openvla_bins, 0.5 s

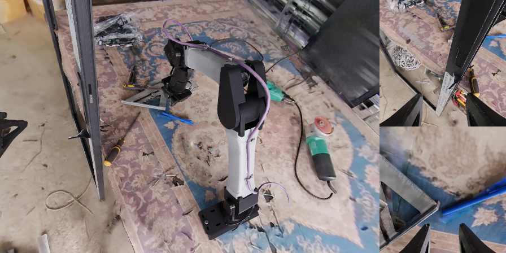R -73 -99 761, -31 48 82, 64 75 -19, 26. L -344 -9 371, 16 -34 92, 92 38 -2, 39. Camera 675, 20 -50 -84

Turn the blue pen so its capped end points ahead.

149 146 126 99 152 188 73 128 128 128 128 128 128 108
